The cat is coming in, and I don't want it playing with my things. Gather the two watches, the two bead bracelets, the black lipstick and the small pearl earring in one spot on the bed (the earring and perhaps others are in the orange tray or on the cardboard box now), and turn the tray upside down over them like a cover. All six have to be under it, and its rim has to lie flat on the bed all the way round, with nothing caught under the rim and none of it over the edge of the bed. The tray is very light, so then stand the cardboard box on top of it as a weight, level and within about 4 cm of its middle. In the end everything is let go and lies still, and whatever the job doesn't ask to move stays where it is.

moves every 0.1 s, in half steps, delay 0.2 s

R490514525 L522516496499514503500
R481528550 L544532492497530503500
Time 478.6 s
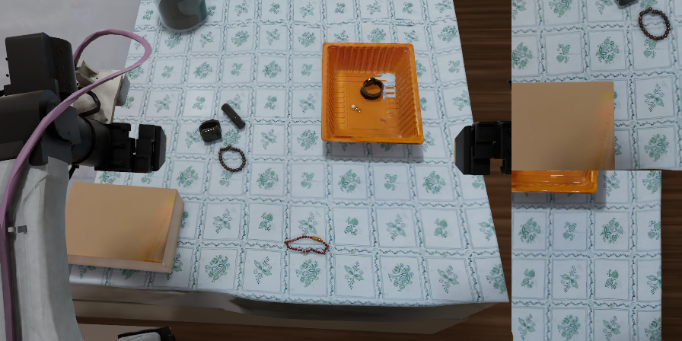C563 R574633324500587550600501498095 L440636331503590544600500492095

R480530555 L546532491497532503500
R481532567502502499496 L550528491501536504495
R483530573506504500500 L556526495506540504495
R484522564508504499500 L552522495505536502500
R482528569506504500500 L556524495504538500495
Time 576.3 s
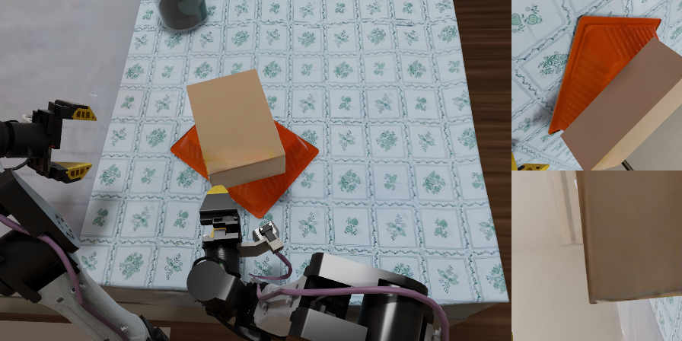C563 R472679328494506600496600494095 L413667351559571538520441578080

R500506500
R500506500
R502504499
done
